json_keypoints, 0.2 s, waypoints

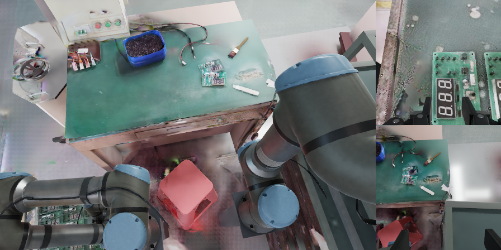R 258 -443 1181, 47 1 -88, 0 -100 -1, 87. L 45 444 62, -47 -4 -88, -8 100 0, 39. Camera -11 48 1373, 41 -7 -91, -17 -98 0
{"right": {"points": [202.4, -444.6, 1287.0, 258.4, -389.8, 1181.5, 258.4, -496.8, 1180.2]}, "left": {"points": [100.5, 449.1, 168.3, 42.2, 473.4, 62.1, 47.1, 415.1, 62.2]}}

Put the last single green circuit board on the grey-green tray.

{"left": {"points": [114.0, 468.7, 230.0, 54.0, 512.8, 123.8, 62.2, 415.0, 123.9]}}
